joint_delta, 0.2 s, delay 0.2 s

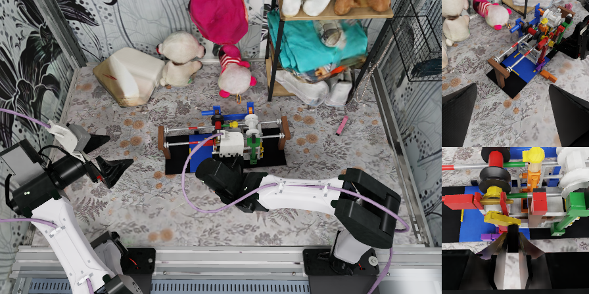R joints 66 94 56 -4 55 38, 272 1 135, 92 6 -38, 6 -100 -2, 14. L joints 38 47 53 -56 79 47, 211 265 294, 71 -68 -16, -69 -72 1, 89. Camera -157 -10 963, 49 3 -87, 1 -100 -3

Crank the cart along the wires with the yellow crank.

R503497497485488500493 L500500500500500500501
